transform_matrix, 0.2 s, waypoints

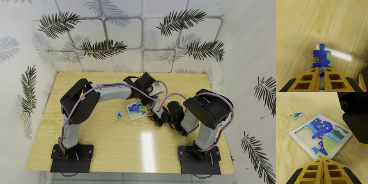R 206 -71 15, 37 80 -47, 91 -42 0, 0. L 289 -81 43, 22 -46 -86, -92 -40 -2, 7. Camera -123 -16 866, 48 1 -88, 1 -100 0
right matrix: 0.201 0.909 0.366 0.206 0.430 -0.417 0.801 -0.071 0.880 -0.004 -0.474 0.015; gripper: 0.000
left matrix: 0.333 -0.918 0.217 0.289 -0.794 -0.397 -0.460 -0.081 0.508 -0.019 -0.861 0.043; gripper: 0.007

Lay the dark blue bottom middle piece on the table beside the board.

right matrix: 0.258 0.904 0.340 0.195 0.480 -0.426 0.767 -0.080 0.839 -0.034 -0.543 -0.002
left matrix: 0.349 -0.919 0.185 0.282 -0.813 -0.395 -0.428 -0.075 0.466 -0.001 -0.885 0.018; gripper: 0.002
